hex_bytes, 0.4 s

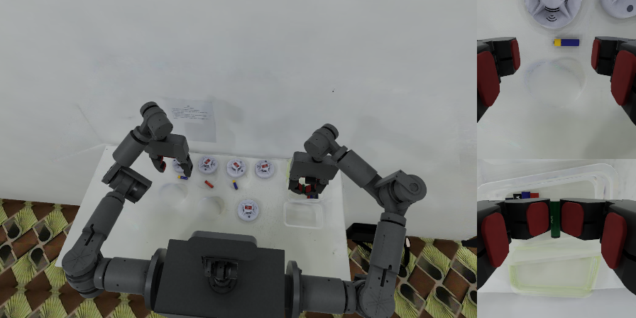R 315 1228 592, 0 100 0, -99 0 15, 2. L -276 1181 676, 1 100 7, 97 0 -22, 106. Camera 1271, 1 85 53, 100 -1 0

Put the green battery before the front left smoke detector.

8008066BF800800800FFF800800800800800800000
